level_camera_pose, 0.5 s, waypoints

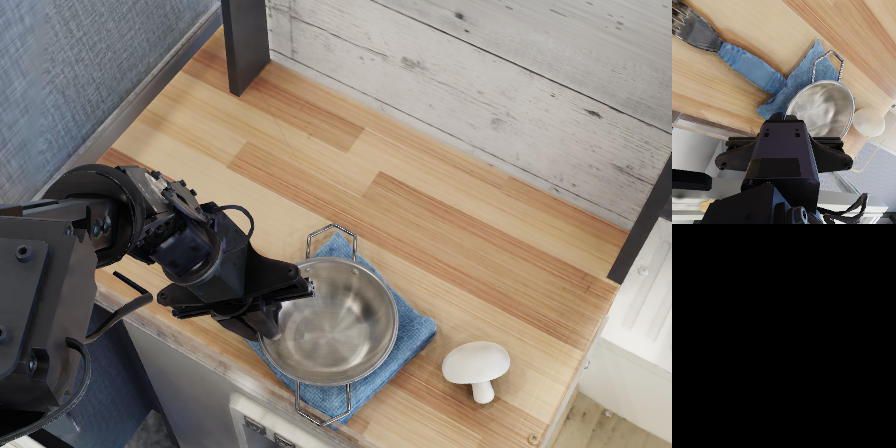R -51 583 277, 36 93 0, 93 -36 0, 7. Camera 616, 0 86 52, 100 0 0
R487646319536593500593464500007

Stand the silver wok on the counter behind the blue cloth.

R489639320536593500593464500000
